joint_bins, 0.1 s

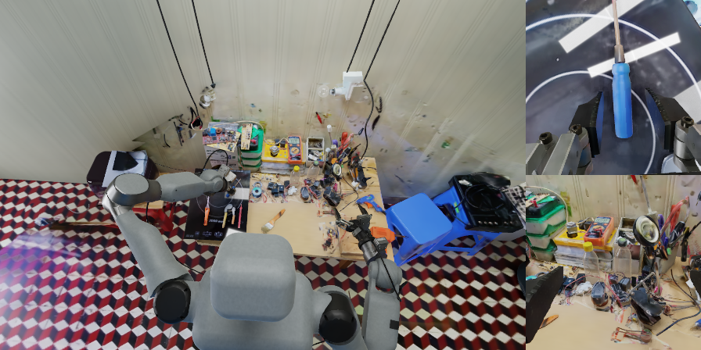R joints -100 63 73 132 41 -31 -26, 421 -334 325, 93 26 -27, 26 -97 -4, 100. L joints 137 52 -73 -93 -117 27 -16, 573 183 110, 35 -13 -93, -48 -87 -6, 35. Camera -89 -25 1337, 53 4 -85, 7 -100 0

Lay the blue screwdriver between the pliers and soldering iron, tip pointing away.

128 128 128 128 128 128 128 255 129 129 128 129 128 128 129 0
